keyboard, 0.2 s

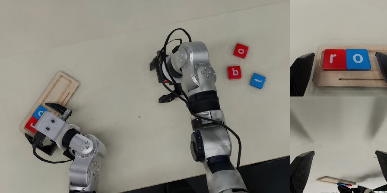R 29 984 277, -39 92 -9, 22 0 -98, 82. L -259 988 187, -79 38 49, 53 1 85, 82. Camera 1013, 0 97 24, 100 0 0

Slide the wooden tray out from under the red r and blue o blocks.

L> a2 f5 w1
